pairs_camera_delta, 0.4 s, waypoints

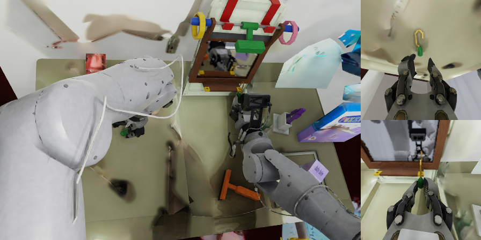R 183 -70 975, -19 -81 55, 96 -4 28, 14. L -149 27 858, -35 42 84, 58 80 -16, 29. Camera 866, 24 -36 -90

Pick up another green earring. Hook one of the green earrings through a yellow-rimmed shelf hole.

R: rotation rx=+0.1 ry=+0.0 rz=+0.0 grip=-14 | L: position x=-1 y=-6 z=+0 rotation rx=-0.3 ry=-0.1 rz=-1.3 grip=+1
